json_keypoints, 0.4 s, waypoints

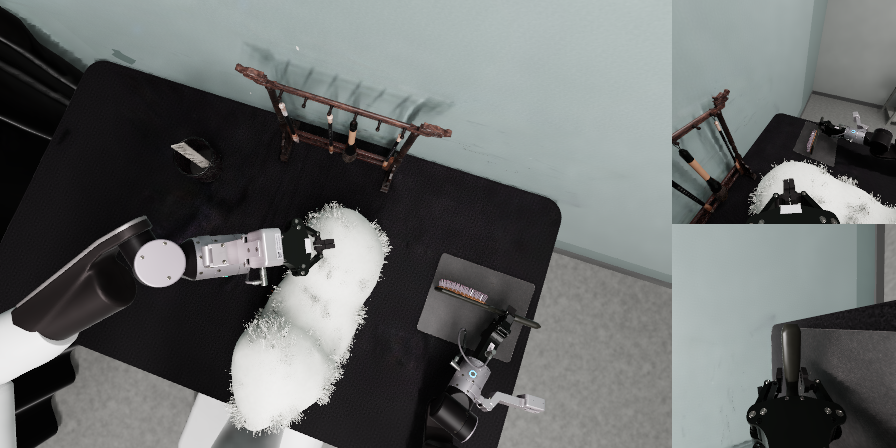R 570 -441 56, 87 -33 -37, -39 -2 -92, 26. L 576 -19 314, 40 -77 -50, -89 -46 0, 0. Camera 570 -37 972, 6 2 -100, 35 -94 0
{"right": {"points": [465.4, -401.6, 99.8, 578.9, -440.5, 77.0, 560.9, -441.5, 34.9]}, "left": {"points": [528.0, 73.1, 373.6, 567.0, -24.0, 314.0, 584.8, -14.8, 314.0]}}

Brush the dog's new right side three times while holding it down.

{"right": {"points": [464.9, -399.7, 86.2, 573.1, -439.0, 51.1, 565.2, -439.3, 32.8]}, "left": {"points": [528.4, 72.6, 374.2, 567.6, -24.5, 314.7, 585.4, -15.2, 314.7]}}
